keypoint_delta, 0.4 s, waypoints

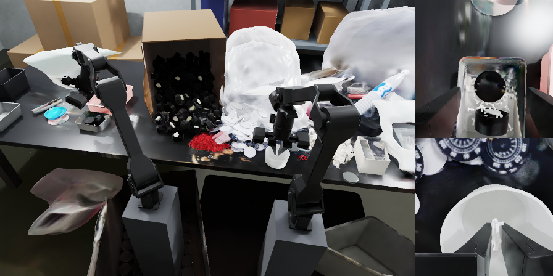R 249 672 698, 1 100 4, 98 0 -20, 7. L -493 601 910, -42 90 9, 18 -1 98, 53. Camera 714, 0 65 76, 100 0 0

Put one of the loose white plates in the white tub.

R502516500495501501504501499 L500500500501499505499500496
